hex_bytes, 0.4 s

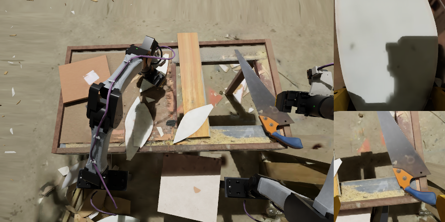R 406 594 221, 2 89 46, 100 1 -8, 93. L -75 870 447, 14 98 13, 80 -4 -60, 81. Camera 898, 0 95 30, 100 0 0

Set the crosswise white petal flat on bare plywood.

8008008008008008000007FF8007F97FC7FF7F73FB
